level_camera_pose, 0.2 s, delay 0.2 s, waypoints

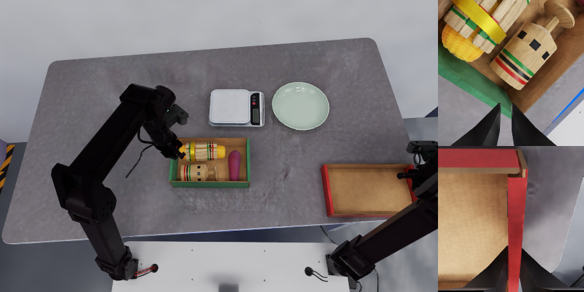R 562 849 216, 0 96 -26, 100 -1 -2, 8. L -178 751 304, 17 96 -22, 66 -28 -70, 10. Camera 878, -5 91 41, 100 5 0
R640712304500596474600499498008 L456688326517596478566472430010

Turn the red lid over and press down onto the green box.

R640712304500596474600499497000 L451686328533592478580460455000
